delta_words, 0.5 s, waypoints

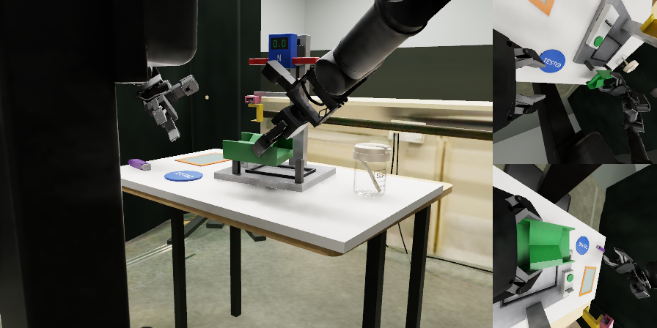R 42 174 991, -59 69 41, 50 -9 86, 92. L -218 156 1188, 29 45 -84, -40 -74 -54, 60. Camera 276, 0 21 98, 100 0 0

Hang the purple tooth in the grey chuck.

R right 30 down 35 away 48 cw 1 close 14 L left 35 down 26 away 18 tipaway 18 cw 6 tipleft 1 close 1
